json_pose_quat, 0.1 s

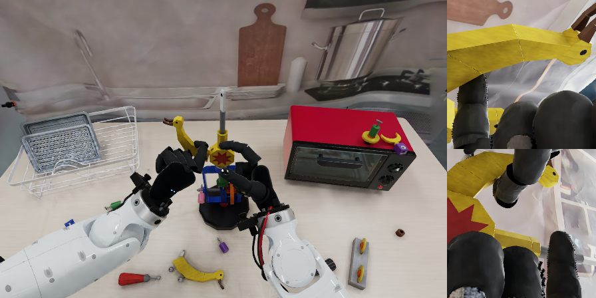R 425 5 311, 0 76 65, -100 -1 1, 51, tips -23 -121 197, -14 -193 196, -4 -127 90, 6 -125 86, 10 -127 69. L 500 78 274, 97 -10 -23, 12 -65 75, 26, tips -24 140 190, -20 170 181, -11 134 94, -1 132 80, 10 126 67. Camera 95 -10 697, 69 2 -72, 0 -100 -3
{"right": {"position": [0.425, 0.005, 0.311], "rotation": [0.637, -0.293, 0.297, 0.648], "gripper": 0.051, "thumb": [-0.023, -0.121, 0.197], "index": [-0.014, -0.193, 0.196], "middle": [-0.004, -0.127, 0.090], "ring": [0.006, -0.125, 0.086], "little": [0.010, -0.127, 0.069]}, "left": {"position": [0.500, 0.078, 0.274], "rotation": [0.293, 0.726, 0.301, 0.545], "gripper": 0.026, "thumb": [-0.024, 0.140, 0.190], "index": [-0.020, 0.170, 0.181], "middle": [-0.011, 0.134, 0.094], "ring": [-0.001, 0.132, 0.080], "little": [0.010, 0.126, 0.067]}}

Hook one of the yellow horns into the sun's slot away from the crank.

{"right": {"rotation": [0.638, -0.293, 0.298, 0.647], "gripper": 0.053, "thumb": [-0.023, -0.122, 0.197], "index": [-0.013, -0.192, 0.196]}, "left": {"position": [0.499, 0.077, 0.271], "rotation": [0.290, 0.728, 0.299, 0.544], "gripper": 0.025, "ring": [-0.001, 0.132, 0.079]}}
